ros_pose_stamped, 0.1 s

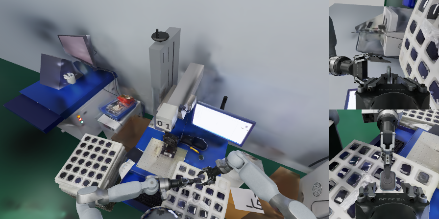R 399 -206 154, -13 63 -76, 98 21 1, 61. L 391 -186 154, 20 -97 -17, -4 17 -99, 11. Camera -40 -18 1295, 68 4 -73, 5 -100 -1
right_pose: {position: {x: 0.3995, y: -0.2060, z: 0.1544}, orientation: {x: -0.588, y: -0.732, z: -0.220, w: 0.266}}
right_gripper: {position: 0.0615}
left_pose: {position: {x: 0.3913, y: -0.1860, z: 0.1541}, orientation: {x: -0.078, y: 0.761, z: -0.641, w: 0.065}}
left_gripper: {position: 0.0110}

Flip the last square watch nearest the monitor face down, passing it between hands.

right_pose: {position: {x: 0.3992, y: -0.2061, z: 0.1542}, orientation: {x: -0.589, y: -0.731, z: -0.219, w: 0.266}}
right_gripper: {position: 0.0623}
left_pose: {position: {x: 0.3936, y: -0.1835, z: 0.1516}, orientation: {x: -0.080, y: 0.762, z: -0.639, w: 0.068}}
left_gripper: {position: 0.0000}
